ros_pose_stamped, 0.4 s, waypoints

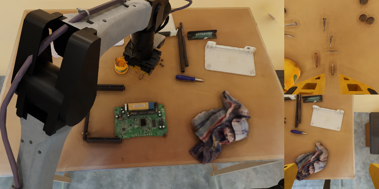R 271 -311 315, 46 0 -89, 0 -100 0, 94. L 391 24 35, 2 -2 -100, -50 -86 1, 16. Camera 43 53 562, 44 -4 -90, -5 -100 2
right_pose: {position: {x: 0.2713, y: -0.3114, z: 0.3145}, orientation: {x: 0.972, y: -0.001, z: 0.237, w: 0.001}}
right_gripper: {position: 0.0940}
left_pose: {position: {x: 0.3911, y: 0.0240, z: 0.0352}, orientation: {x: 0.965, y: -0.261, z: 0.010, w: 0.006}}
left_gripper: {position: 0.0160}

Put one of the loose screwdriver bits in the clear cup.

left_pose: {position: {x: 0.3850, y: 0.0264, z: 0.0142}, orientation: {x: 0.966, y: -0.257, z: 0.001, w: 0.001}}
left_gripper: {position: 0.0151}
